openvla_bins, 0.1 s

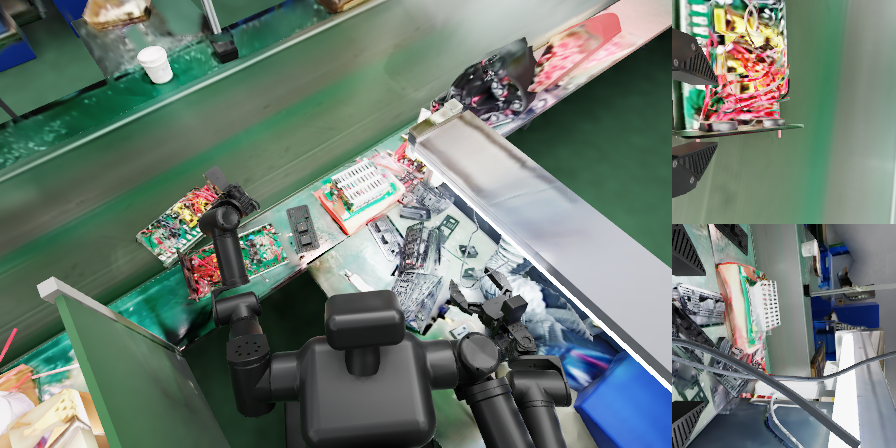R 369 135 1112, -35 -65 68, 93 -30 19, 108. L -406 -98 1399, -47 -3 88, 69 -64 34, 56. Camera 1278, -2 -49 -87

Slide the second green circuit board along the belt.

128 128 128 128 128 128 255 130 127 129 128 128 128 133
